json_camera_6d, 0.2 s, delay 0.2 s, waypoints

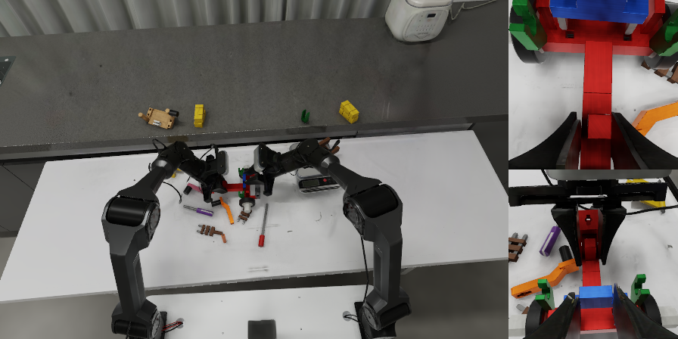R -19 26 961, -79 33 52, -1 -86 52, 23. L -102 58 1005, 52 45 73, 3 84 -54, 20. Camera 933, -2 -53 -85
{"right": {"position": [-0.019, 0.026, 0.961], "rotation": [-0.617, -0.403, -0.676, -0.009, -0.855, 0.518], "gripper": 0.023}, "left": {"position": [-0.102, 0.058, 1.005], "rotation": [0.856, -0.297, -0.424, 0.028, 0.844, -0.535], "gripper": 0.020}}

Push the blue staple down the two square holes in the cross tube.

{"right": {"position": [-0.019, 0.031, 0.965], "rotation": [-0.624, -0.395, -0.675, -0.032, -0.850, 0.526], "gripper": 0.000}, "left": {"position": [-0.101, 0.058, 1.005], "rotation": [0.858, -0.296, -0.420, 0.032, 0.846, -0.532], "gripper": 0.000}}
